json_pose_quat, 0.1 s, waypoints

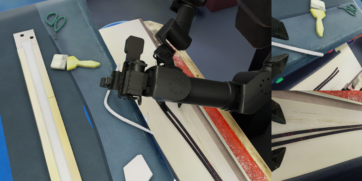R 328 34 43, 2 54 -84, 100 -4 0, 54. L 605 83 379, 6 -64 -77, -88 33 -34, 33. Camera 806 777 1233, -24 -59 -77, -93 38 0
{"right": {"position": [0.328, 0.034, 0.043], "rotation": [0.195, -0.691, -0.666, -0.200], "gripper": 0.054}, "left": {"position": [0.605, 0.083, 0.379], "rotation": [0.151, 0.491, -0.801, 0.307], "gripper": 0.033}}

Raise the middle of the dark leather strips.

{"right": {"position": [0.329, 0.039, 0.040], "rotation": [0.194, -0.689, -0.669, -0.200]}, "left": {"position": [0.611, 0.079, 0.379], "rotation": [0.142, 0.483, -0.810, 0.299], "gripper": 0.032}}
